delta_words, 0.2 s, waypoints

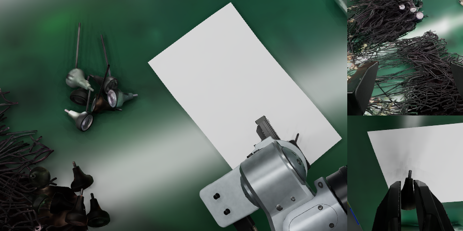R 142 681 40, 22 97 14, -52 0 85, 12. L -337 526 -34, 4 57 82, 100 -2 -4, 82. Camera 717, 2 99 14, 100 -2 0

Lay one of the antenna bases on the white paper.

R right 1 down 10 near 5 tipaway 0 close 12 L right 0
